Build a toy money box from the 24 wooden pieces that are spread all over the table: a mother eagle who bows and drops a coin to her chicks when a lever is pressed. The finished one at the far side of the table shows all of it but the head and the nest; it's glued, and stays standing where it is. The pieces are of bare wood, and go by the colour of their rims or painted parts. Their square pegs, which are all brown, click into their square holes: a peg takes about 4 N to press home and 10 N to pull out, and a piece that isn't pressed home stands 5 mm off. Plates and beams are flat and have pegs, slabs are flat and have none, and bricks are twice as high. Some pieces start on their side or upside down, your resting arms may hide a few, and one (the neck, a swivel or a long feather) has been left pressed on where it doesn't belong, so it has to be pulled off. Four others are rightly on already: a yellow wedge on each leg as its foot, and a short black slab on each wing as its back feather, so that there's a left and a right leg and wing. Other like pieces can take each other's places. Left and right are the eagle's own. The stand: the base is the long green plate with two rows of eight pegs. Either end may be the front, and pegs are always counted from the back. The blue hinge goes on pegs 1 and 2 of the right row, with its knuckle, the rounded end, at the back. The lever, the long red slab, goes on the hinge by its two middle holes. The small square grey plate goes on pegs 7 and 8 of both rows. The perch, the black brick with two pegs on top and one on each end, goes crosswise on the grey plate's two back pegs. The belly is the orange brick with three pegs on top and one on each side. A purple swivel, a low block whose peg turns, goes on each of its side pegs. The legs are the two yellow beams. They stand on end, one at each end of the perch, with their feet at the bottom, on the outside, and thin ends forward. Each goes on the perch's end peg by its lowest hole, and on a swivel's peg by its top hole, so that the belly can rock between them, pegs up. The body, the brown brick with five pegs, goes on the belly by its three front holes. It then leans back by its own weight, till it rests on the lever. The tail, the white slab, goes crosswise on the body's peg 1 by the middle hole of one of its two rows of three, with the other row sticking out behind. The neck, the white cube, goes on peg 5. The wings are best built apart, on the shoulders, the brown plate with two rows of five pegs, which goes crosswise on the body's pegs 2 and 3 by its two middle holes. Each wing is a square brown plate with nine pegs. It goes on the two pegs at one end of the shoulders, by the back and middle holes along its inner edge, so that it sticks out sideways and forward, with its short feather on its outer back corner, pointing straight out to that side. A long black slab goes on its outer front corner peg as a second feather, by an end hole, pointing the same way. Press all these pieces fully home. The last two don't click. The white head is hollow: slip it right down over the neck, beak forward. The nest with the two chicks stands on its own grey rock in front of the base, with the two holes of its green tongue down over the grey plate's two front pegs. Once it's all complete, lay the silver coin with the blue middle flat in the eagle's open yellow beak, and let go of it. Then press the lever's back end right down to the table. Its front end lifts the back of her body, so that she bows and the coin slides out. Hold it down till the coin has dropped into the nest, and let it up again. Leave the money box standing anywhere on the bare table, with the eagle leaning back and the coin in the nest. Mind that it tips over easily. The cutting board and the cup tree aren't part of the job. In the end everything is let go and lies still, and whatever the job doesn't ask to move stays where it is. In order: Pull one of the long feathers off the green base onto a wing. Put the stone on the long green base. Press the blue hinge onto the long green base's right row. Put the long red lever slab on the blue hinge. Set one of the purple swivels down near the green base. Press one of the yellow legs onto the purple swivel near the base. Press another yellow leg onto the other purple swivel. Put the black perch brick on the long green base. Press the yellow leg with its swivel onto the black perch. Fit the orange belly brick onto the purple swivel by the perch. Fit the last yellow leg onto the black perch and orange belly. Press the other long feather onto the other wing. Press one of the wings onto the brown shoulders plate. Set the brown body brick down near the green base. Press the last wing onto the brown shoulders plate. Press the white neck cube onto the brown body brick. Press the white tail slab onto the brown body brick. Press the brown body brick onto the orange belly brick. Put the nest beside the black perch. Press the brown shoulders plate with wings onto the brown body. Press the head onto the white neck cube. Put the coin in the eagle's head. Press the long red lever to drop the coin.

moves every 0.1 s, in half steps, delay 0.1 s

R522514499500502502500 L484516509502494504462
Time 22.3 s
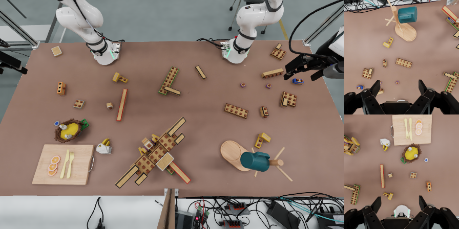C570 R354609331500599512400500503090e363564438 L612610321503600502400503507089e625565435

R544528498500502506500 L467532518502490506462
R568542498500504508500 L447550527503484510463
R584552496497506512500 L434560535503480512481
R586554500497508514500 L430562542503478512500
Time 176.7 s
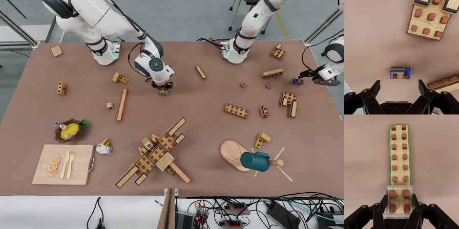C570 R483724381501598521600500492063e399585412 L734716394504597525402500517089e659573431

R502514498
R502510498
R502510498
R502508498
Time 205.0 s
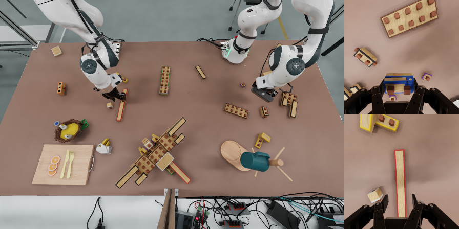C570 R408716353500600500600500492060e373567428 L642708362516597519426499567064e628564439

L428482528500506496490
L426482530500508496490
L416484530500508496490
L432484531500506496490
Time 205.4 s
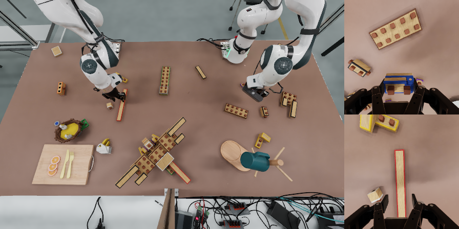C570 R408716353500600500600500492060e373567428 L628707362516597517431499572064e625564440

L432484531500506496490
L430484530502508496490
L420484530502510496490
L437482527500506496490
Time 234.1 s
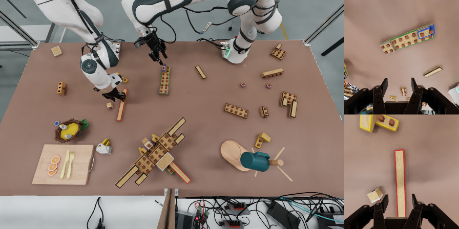C570 R408716353500600500600500492060e373567428 L488679404545583466547511588059e572592427

L552464505466544468500
L556464507468544468500
L560468509472546466500
L565468511476546467500
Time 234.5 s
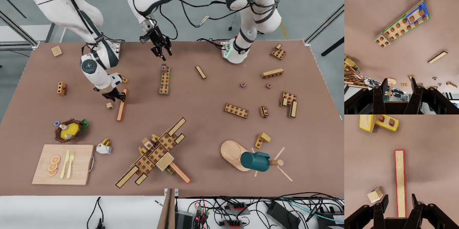C570 R408716353500600500600500492060e373567428 L494677409549570448565510575059e571589433

L575476514482546469500
L583482518489546471500
L572482508491538478500
L576492504503532488500
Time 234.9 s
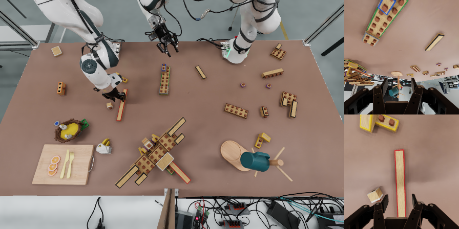C570 R408716353500600500600500492060e373567428 L504677415550560437579498561059e574585437

L578506502514528495500
L576512500520522499500
L584520500530516508500
L586524500535512514500
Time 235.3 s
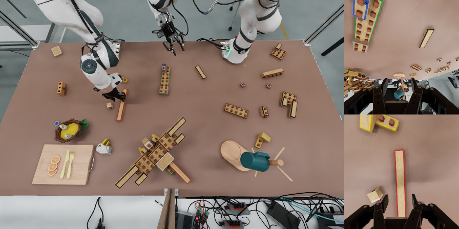C570 R408716353500600500600500492060e373567428 L512679419546562436585490551059e581579438

L584526500539508522500
L582524494539506526500
L579520490537502530500
L575518486532500532500
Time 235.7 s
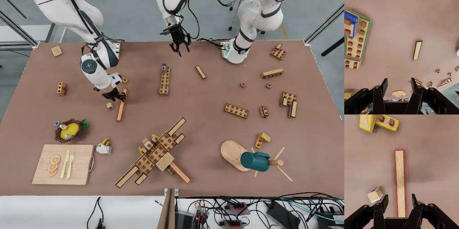C570 R408716353500600500600500492060e373567428 L522686424538581456588483545059e598569444

L569518484530500534500
L565518481530498538500
L559520481528496540500
L557520479528494541500
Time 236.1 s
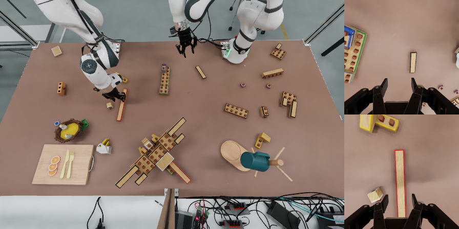C570 R408716353500600500600500492060e373567428 L529691426526594478590485542059e612564458

L553520483528494541500
L551522489528494541500
L560534493518494533500
L568546496509496524500
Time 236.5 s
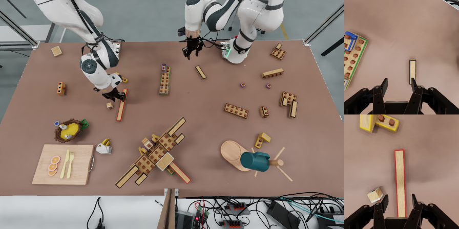C570 R408716353500600500600500492060e373567428 L535695425511599496590492543059e621563465

L570550500501496516500
L568554502495498512500
L562548497494498508500
L554542495494500508500
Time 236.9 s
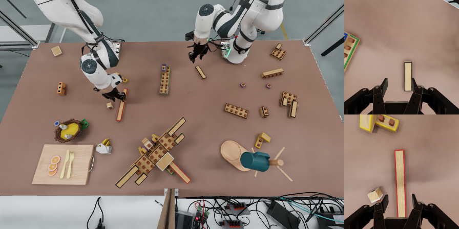C570 R408716353500600500600500492060e373567428 L545705426503600503590496544059e624563466

L544536494494500506500
L532526494496500506500
L524524493496498506500
L516522495498498506500
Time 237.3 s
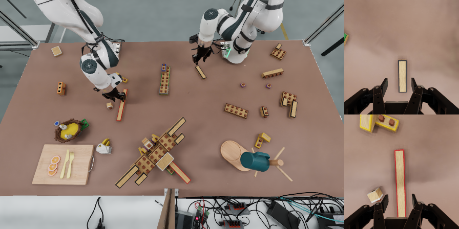C570 R408716353500600500600500492060e373567428 L551711426502600501590497544059e624563466

L512524495498498506500
L512524497
L512524497
L512522495
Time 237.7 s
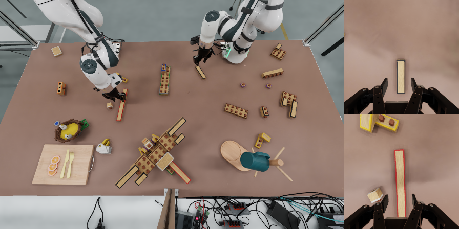C570 R408716353500600500600500492060e373567428 L552713426502600501590498544059e623563464

L512522495
L510516493
L508512492
L507506490
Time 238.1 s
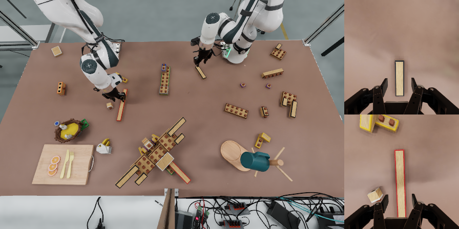C570 R408716353500600500600500492060e373567428 L553716427502600501590498544059e621563462

L507504490
L507502488
L507502488
L507502490
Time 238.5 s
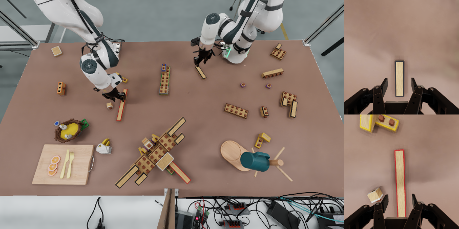C570 R408716353500600500600500492060e373567428 L553716427501600501590499544059e621563462

L506502494
hold
hold
hold
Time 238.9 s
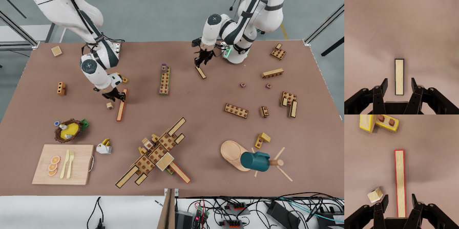C570 R408716353500600500600500492060e373567428 L554717425500600501589500545059e621563461

hold
hold
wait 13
R500526500
R500544500
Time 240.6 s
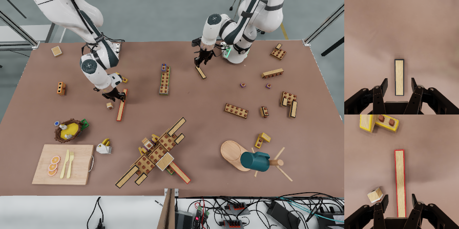C570 R408717353500600500600500493060e373568428 L554717426500600500590500544059e621563461

R500548500
R502552500
R504548500
R506542496
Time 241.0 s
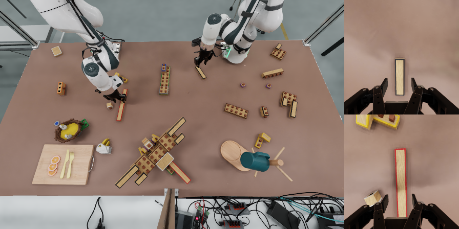C570 R407723354500600501600500493060e373570423 L554717426500600500590500544059e621563462

R508532496
R508524494
R508520494
R506518496
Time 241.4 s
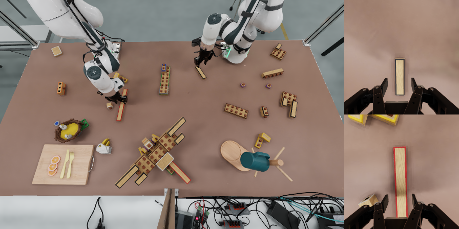C570 R408728354500600501600500493060e373572418 L554717426500600500590500544059e621563462

R506516496
R506516496
R506516496
R506512496
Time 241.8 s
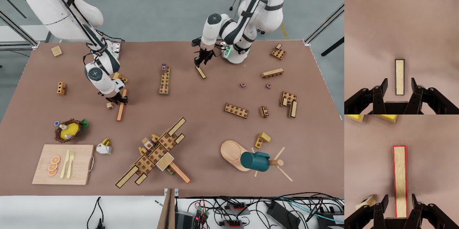C570 R408731354500600501600500493060e373573415 L554717426500600500590500544059e621563462

R506506496
R506502496
R506500496
R506498496
